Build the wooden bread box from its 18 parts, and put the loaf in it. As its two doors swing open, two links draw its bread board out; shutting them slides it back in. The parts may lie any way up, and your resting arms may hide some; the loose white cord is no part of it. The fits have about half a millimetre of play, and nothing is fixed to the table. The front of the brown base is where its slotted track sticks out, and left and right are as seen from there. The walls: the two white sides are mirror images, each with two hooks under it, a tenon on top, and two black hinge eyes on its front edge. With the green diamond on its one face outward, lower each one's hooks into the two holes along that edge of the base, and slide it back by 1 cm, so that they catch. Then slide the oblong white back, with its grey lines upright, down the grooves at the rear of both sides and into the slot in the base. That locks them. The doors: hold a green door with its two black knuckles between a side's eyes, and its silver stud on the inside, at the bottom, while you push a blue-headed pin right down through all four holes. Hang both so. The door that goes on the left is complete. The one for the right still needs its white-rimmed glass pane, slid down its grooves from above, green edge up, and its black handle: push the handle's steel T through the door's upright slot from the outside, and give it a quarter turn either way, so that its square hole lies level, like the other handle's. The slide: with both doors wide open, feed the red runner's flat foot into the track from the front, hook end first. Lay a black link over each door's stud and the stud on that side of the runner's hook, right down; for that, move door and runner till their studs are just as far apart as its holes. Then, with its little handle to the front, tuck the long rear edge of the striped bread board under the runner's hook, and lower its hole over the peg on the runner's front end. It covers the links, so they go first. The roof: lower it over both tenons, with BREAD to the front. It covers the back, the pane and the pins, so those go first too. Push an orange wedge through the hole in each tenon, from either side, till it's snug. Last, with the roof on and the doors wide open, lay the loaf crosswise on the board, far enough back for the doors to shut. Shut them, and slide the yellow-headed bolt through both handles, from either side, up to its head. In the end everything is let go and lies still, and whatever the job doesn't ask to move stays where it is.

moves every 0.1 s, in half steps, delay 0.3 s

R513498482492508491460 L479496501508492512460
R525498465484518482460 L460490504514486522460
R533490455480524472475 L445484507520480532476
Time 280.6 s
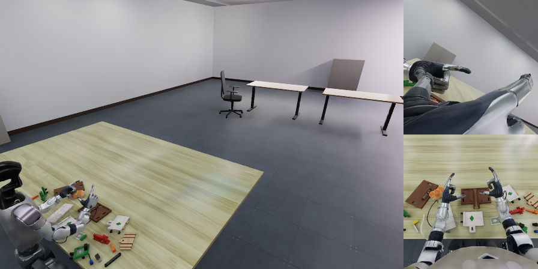C524 R320729530429469563569450552092e311739459 L295735544598489484510456589091e234741493

R536482456482524471500 L444478509523480533500
R539484454481526470500 L444480509523478533500
R539486454480526472500 L443478511523478533500
R541486453479526471500 L443480511523478535500
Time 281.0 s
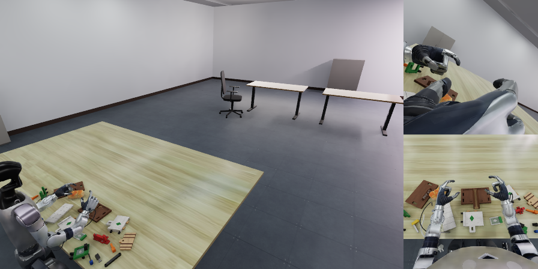C524 R323730524433482572569449551048e310741450 L288734544600502491508451587047e229740489

R541488453479526471500 L441480512523478535500
R543488451479528471500 L440482510523476535500
R541490450479528471500 L438482511524476534500
R543490449479528471500 L438482511523476535500
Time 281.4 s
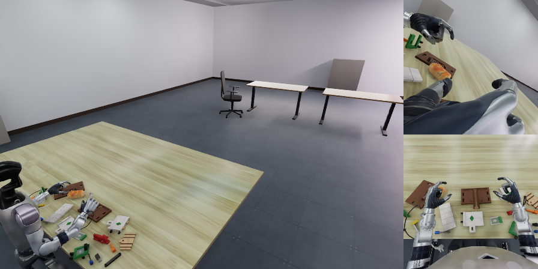C524 R329729515443502582567444549047e309741439 L279732545598522504509443581046e222738485

R543492449477528472500 L438482511523478535500
R543492449477528472500 L435484510523476535500
R544492446477528472500 L435484510523476535500
R544492446478528469500 L435482510523476535500
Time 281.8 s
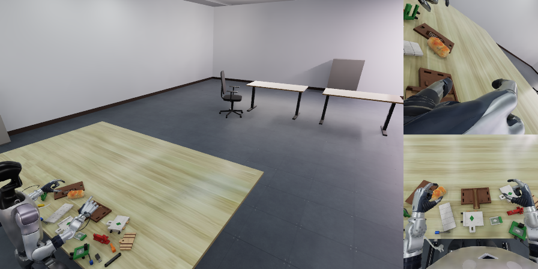C524 R336728506459524588564439547047e308739430 L268729547589541522512434575046e216735480

R544492446478528469500 L435480510523476535500
R544492446476528470500 L434482512524476537500
R545492445476530470500 L434482512524476537500
R542492447477528472500 L453486509518484524500
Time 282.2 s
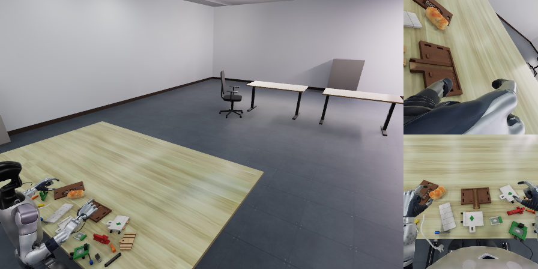C524 R342727499475539589561435546047e306737425 L259727548577552536516429569046e212733477

R539494454481524474500 L473490506510490512500
R532494461484520479500 L488496503503496505500
R522496472489514486500 L491498501
R518496476491512489500 L491500501
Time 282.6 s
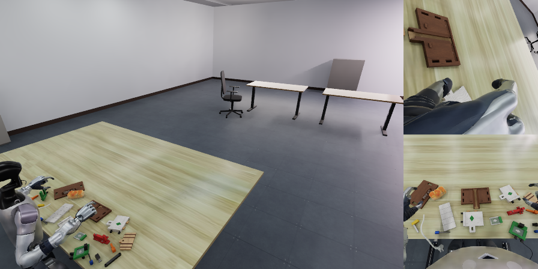C524 R348726490497554584557432546047e305735420 L251725549564559549521425563046e210730475

R518496476491512489500 L491500501
R518498476491512489500 L494500502
R518498476491510489500
R517498478491510489500
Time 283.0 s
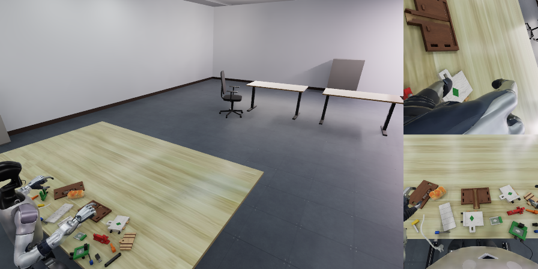C524 R351726487505558582555430546047e304734419 L250725549563559550521425563046e210730475

R517496478491510489500
R515496479492510491500
R513498482494508494500
R509500487497506495500
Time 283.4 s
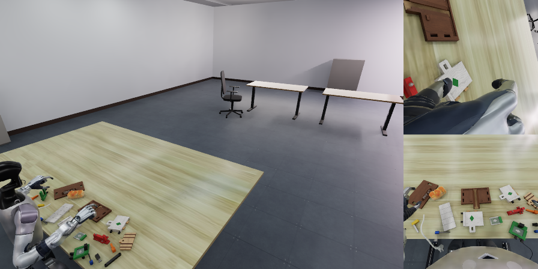C524 R353726484511561579554430546047e304733418 L250725549562560550522425562046e209730474

R506500491498504497500
R506500491
R506500491
R506500491
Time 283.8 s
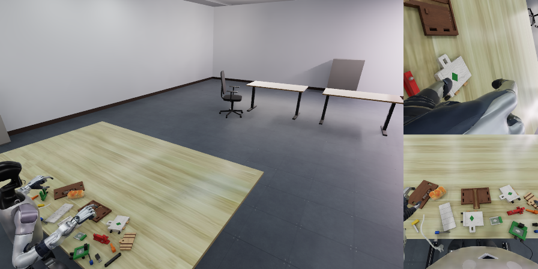C524 R354725483514561578553429546047e304733417 L250725549562560550522425562046e209730474

R505500492
R504500495
hold
hold
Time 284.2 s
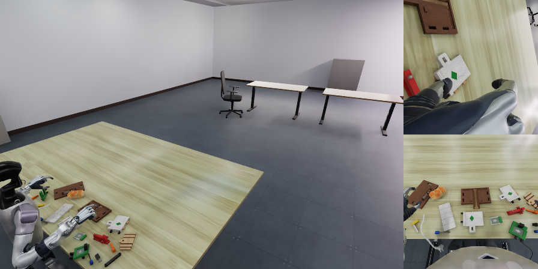C524 R354725483515561578553429546047e304733417 L250725549562560550522425562046e209730474

hold
hold
L524500501506510510517
L550500501513520520517
L568504499516530528509
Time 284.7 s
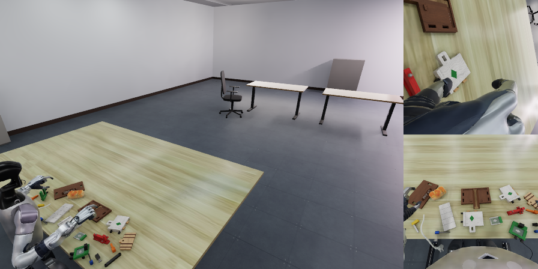C524 R355725482516561577553429546047e304733417 L250725549562560550522425562046e209730476

L572510497515530531500
L569516496513530532500
L568518495513530532500
L567520493513530532500
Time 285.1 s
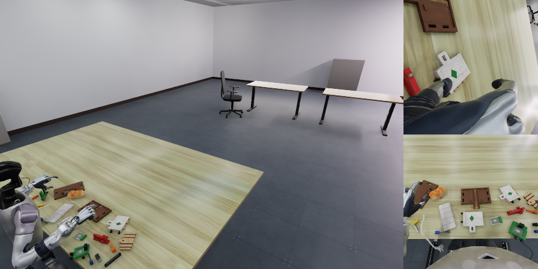C524 R355725482516561577553429546047e304733417 L259724549560564547541424551057e209731482

L567524490512530530500
L566528488512530530500
L564532485513530532500
L560536483513530532500
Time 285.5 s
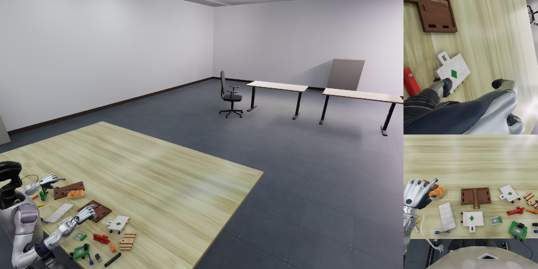C524 R355725482516562577553429546047e304733417 L271726548556570543562430534057e210731491

L559540481515530531500
L559544477515530531500
L557548473515530531500
L554552470513532532500
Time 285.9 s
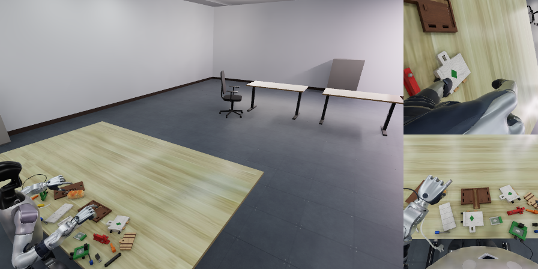C524 R355725482516562577553429546047e304733417 L281730546551576541577439517057e213731498

L552558467514532534500
L550562463516532532500
L549564462516530532500
L533544474510520520500
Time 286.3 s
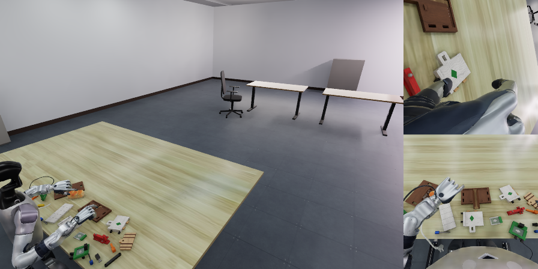C524 R355725482516562577553429546047e304733417 L291739540544581539589455494057e218731505

L532544472510520520500
L534550468511522521500
L534542471509520518500
L531546471510520520500
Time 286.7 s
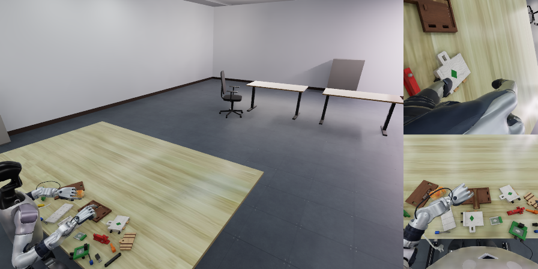C524 R355725482516562577553429546047e304733417 L297747535537584540593469479057e222731508

L529544472509520518500e527492523
L533544470510522520500e529490527
L519530481506514513500
L517524482504510510500
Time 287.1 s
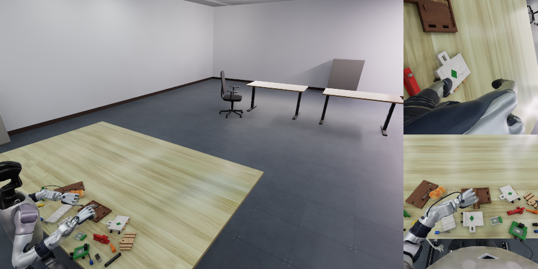C524 R355725482516562577553429546047e304733417 L302755530532585541593481467057e226732510

L517520486504508507500
L520518487507510507500e520488520
L517516489507510507500e516484525
L513514491503508505500
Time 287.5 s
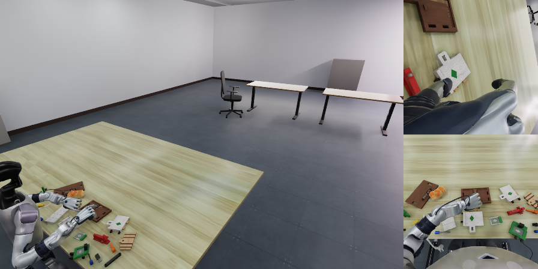C524 R355725482516562577553429546047e304733417 L305761526528587541591490459057e230731513

L513512487499506503500
L513508491502504503500
L517504494504506502500
L517504496504506502500e517484520
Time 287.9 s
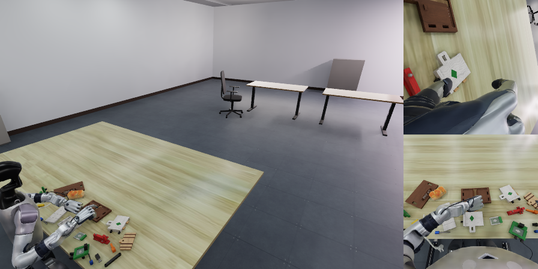C524 R355725482516562577553429546047e304733417 L306764524526586544589497454058e232730516

L510502501e513484520
L507500500
L506498498
L507494503
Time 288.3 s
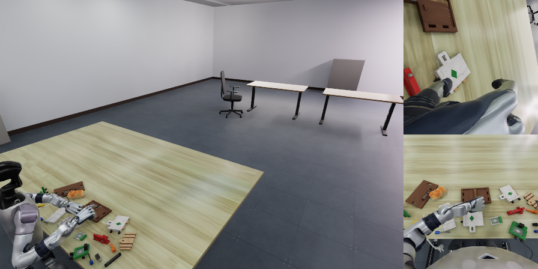C524 R355725482516562577553429546046e304733417 L308766523525586544587500451058e234729516

L507494503
L507494503
L507494503
L506494501
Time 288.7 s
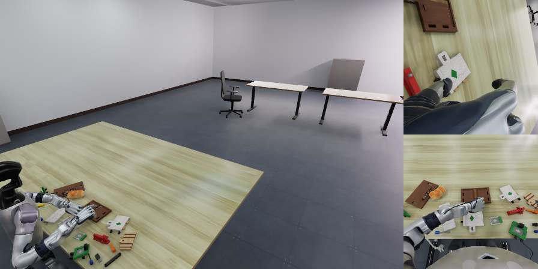C524 R355725482516562577553429546046e304733417 L308767523525586544587500450058e234728518

L504496500
hold
hold
hold
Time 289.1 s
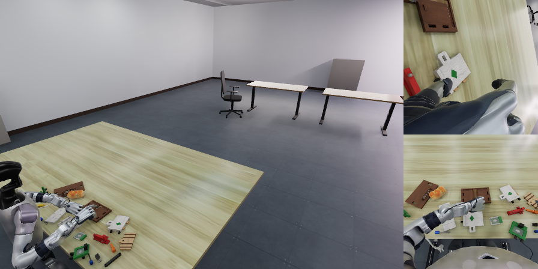C524 R355725482516562577553429546046e304733417 L308766523526586544587499450058e234728518

hold
L502514506
L504524510
L505528511
L502524511
L501518509e509488513
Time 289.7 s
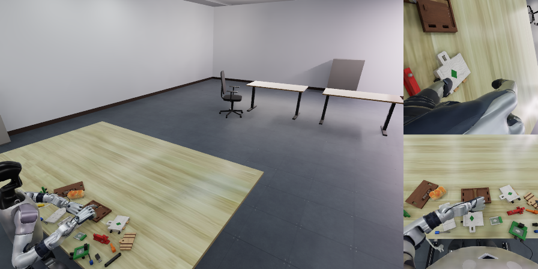C524 R355725482516562577553429546046e304733417 L309768523526587542587498451058e235728518

L502516506e508486516
L499518503
L499524498
L499520503
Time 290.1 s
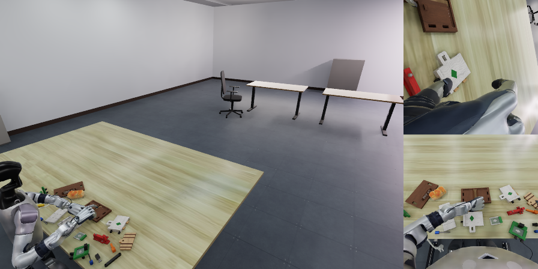C524 R355725482516562577553429546046e304733417 L310770525526585545587499450058e237728518

L499514503
L499506503e505492508
Le504490510
L497504499
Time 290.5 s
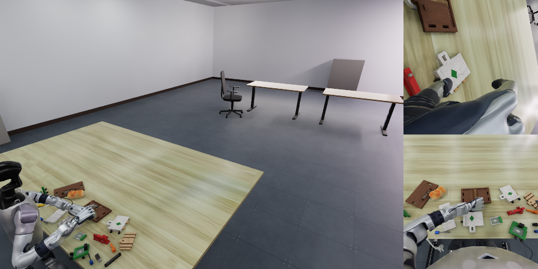C524 R355725482516562577553429546046e304733417 L310773525526586543587498451058e238727519

L494506499
L497504502
hold
hold
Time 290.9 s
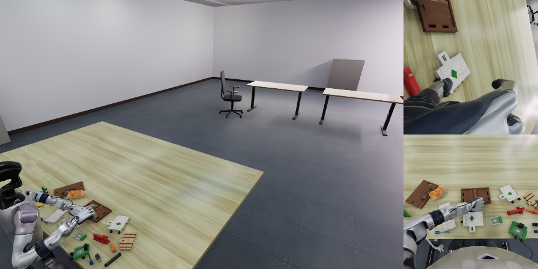C524 R355725482516562577553429546046e304733417 L310774525526586544587499450058e239726520

hold
hold
L500502500
L500504500
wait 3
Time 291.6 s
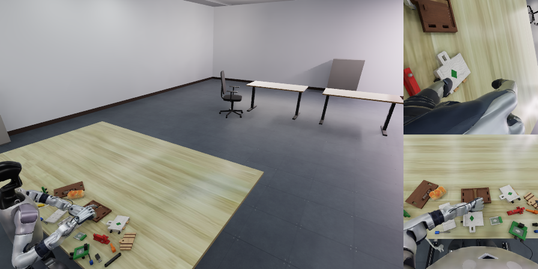C524 R355725482516562577553429546046e304733417 L310774525526586544587499451058e239726520

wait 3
L500504500
L500506500
L498504501
hold
